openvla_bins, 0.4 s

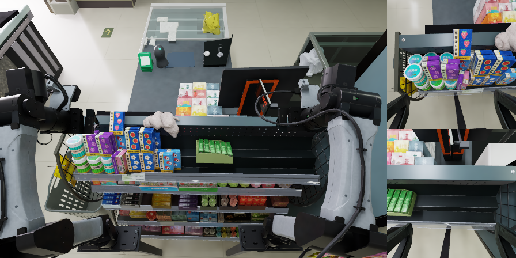R 308 -18 637, 0 11 99, 100 0 0, 98. L -342 -17 629, 2 5 100, 100 0 -2, 98. Camera 825, -2 -54 -84

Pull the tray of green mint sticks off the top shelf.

128 128 128 128 128 128 255 159 129 125 135 131 159 255
